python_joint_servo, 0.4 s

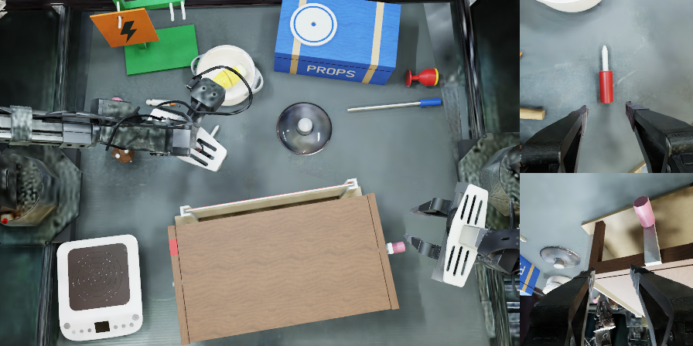R joints 44 -27 48 -30 65 -105, -86 -238 152, 24 39 -89, -94 32 -11, 35. L joints 7 3 34 18 44 -64, 85 138 59, 22 -13 -97, -53 -85 -1, 38. Camera -163 12 949, 21 1 -98, -2 -100 -1
right.servo_j([0.775, -0.471, 0.842, -0.519, 1.126, -1.828])
right.gripper.move(0.035)
left.servo_j([0.115, 0.046, 0.601, 0.312, 0.763, -1.109])
left.gripper.move(0.038)

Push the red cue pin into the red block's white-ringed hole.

right.servo_j([0.829, -0.361, 0.902, -0.452, 1.048, -2.058])
left.gripper.move(0.039)
